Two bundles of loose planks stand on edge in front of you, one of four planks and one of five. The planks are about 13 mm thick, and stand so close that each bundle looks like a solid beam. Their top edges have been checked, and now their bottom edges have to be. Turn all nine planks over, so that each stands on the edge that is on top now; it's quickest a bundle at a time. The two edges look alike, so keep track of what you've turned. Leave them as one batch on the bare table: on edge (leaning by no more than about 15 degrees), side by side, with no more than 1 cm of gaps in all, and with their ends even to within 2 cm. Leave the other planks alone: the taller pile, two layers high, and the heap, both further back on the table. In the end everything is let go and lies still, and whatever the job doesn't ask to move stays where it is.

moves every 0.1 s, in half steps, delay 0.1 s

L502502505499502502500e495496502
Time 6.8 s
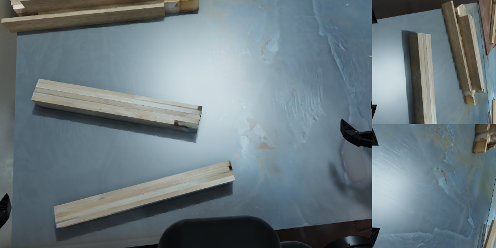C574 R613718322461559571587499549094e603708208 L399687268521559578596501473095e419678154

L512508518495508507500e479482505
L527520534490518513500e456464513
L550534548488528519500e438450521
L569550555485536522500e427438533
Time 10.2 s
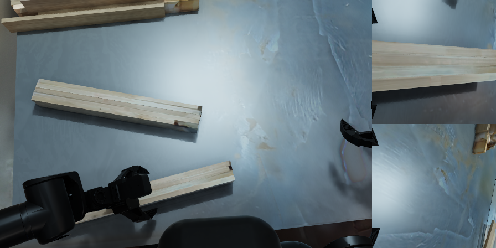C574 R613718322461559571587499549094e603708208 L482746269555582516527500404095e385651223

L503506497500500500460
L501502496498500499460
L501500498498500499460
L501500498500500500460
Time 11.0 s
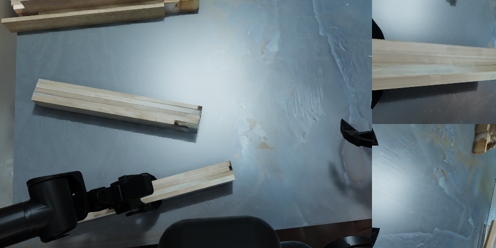C574 R613718322461559571587499549094e603708208 L482748268556582515526500404054e385651225

L504444523488490497490
L511420554486484492490
L519412572481478488490
L515420577479476487490
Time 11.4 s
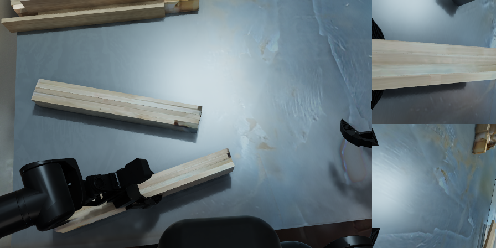C574 R613718322461559571587499549094e603708208 L483739272557582509536485408054e386648228

L513426576482476486490
L513434572480474486490
L513440570481474484490
L511444569481474482490
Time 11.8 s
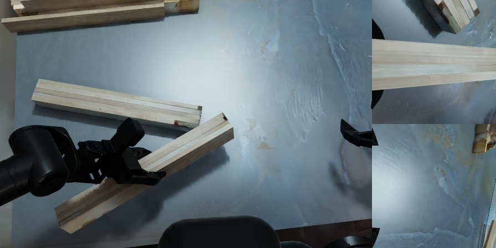C574 R613718322461559571587499549094e603708208 L486725286564577506552463423054e388644235

L512446567479474481490
L514450563480476479490
L514452563483476478490
L512454561484474476490
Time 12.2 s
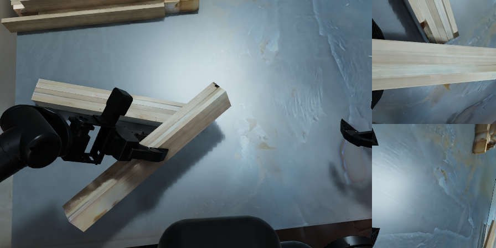C574 R613718322461559571587499549094e603708208 L487718296571570506558447438054e390643240

L514454557482474476490
L514462546487478480490
L512468539492484482490
L511470532494486483490
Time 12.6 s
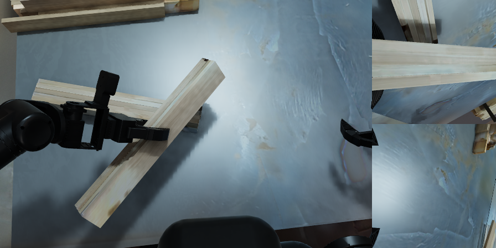C574 R613718322461559571587499549094e603708208 L489713306579560511559431457054e391644242

L511472528495488485490
L511470528493488484490
L512470530492486482490
L512468535495484481490
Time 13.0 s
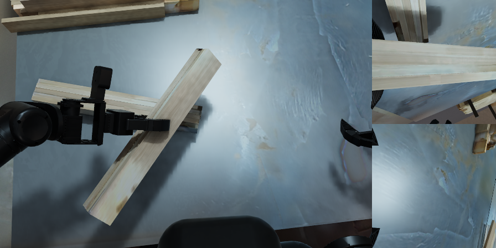C574 R613718322461559571587499549094e603708208 L490710310582555515556424466054e391645242

L509470525497488486490
L509470525496488483490
L510468530495484481490
L510466534495482479490
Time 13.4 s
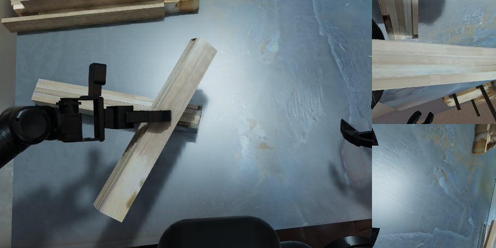C574 R613718322461559571587499549094e603708208 L491708314586547520551418476054e391646242

L508470523498490484490
L509468527497486480490
L513460537494478472490
L512456539494474467490
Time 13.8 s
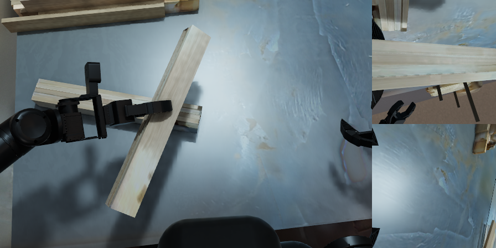C574 R613718322461559571587499549094e603708208 L492705321588536531541410488054e391649241

L515458534494476467490
L513458531496476466490
L513456531498474467490
L513458527500474468490
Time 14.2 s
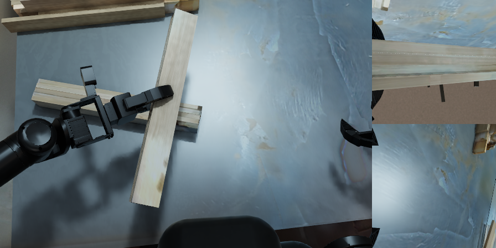C574 R613718322461559571587499549094e603708208 L494700328586520546523403499054e391653240

L513456520501476466490
L513460516502480468490
L512462513504482474490
L510468506504492484490
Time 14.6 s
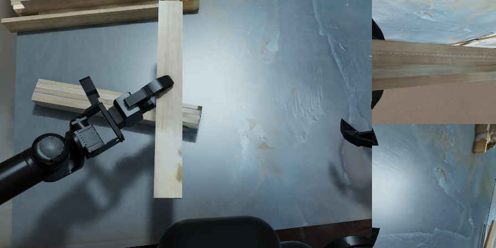C574 R613718322461559571587499549094e603708208 L495696331581505559505400502054e391656239

L509474499503500493490
L506476502504500495490
L505476504506500496490
L506474502506500496490
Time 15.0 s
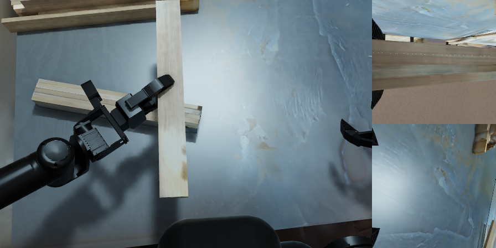C574 R613718322461559571587499549094e603708208 L495696331579503561502400502054e391658239

L505474504506500496490
L503482503
L501490503
L501492503
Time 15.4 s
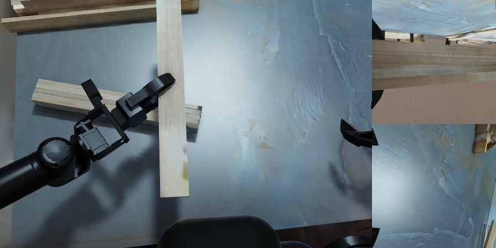C574 R613718322461559571587499549094e603708208 L496694332579500561500400500054e391658239

L502494501
hold
hold
hold
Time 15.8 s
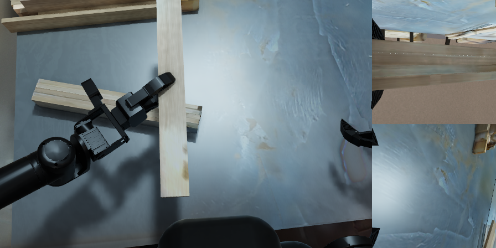C574 R613718322461559571587499549094e603708208 L496693332579500561500400500054e391658239

hold
R497500501e500500500
R487496506502496501500e501500503
R471492514505494504500e503500503
R457488522508490507500e504500506
R443484525510486508500e503500508
R433482529511486511500e505500509
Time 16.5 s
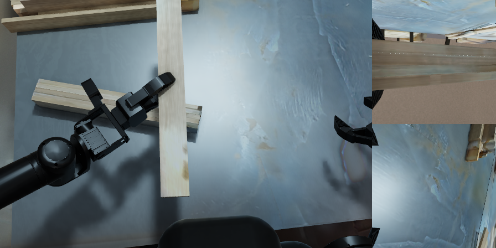C574 R606716325455554571584500554094e603708209 L496693332579500561500400500054e391658239

R419478530512484513500e507498509
R409472529513482516500e506498511
R400466525514482519500e506498513
R395462521513482520500e507498514
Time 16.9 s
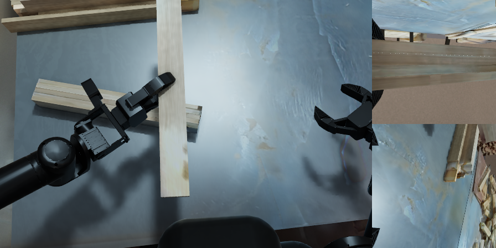C574 R589710331442542570578503563094e605707211 L496693332579500561500400500054e391658239

R388458516512480524500e509498514
R386450511511482528500e509498516
R388448505509484532500e507498514
R389442497508484535500e509498514
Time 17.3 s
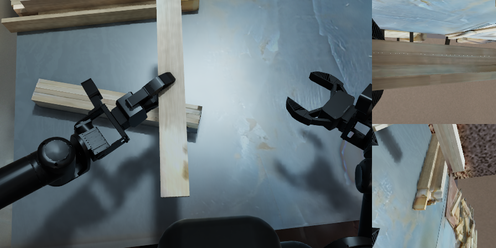C574 R566700334427523564568511573094e606707214 L496693332579500561500400500054e391658239

R393444492503484536500e509496516
R401444489498486538500e510496517
R409444486493488540500e510496517
R420450485487490538500e509496516
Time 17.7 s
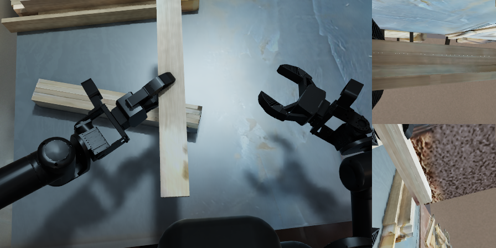C574 R542686332417497556552531579094e608706217 L496693332579500561500400500054e391658239

R428454487483490538500e509496516
R434460487478492539500e509496514
R442472488473494537500e510496513
R449482488470494533500e508494512
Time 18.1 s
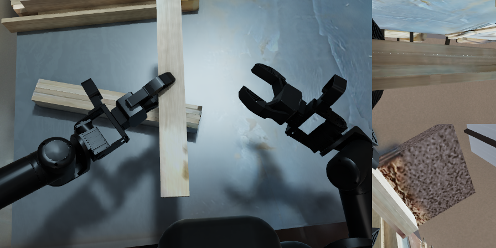C574 R529676330418481553536556575094e610705220 L496693332579500561500400500054e391658239

R455492493467494530500e508494512
R459502495461492528500e507494514
R462512493458492524500e508494512
R465522495460494521500e509494510
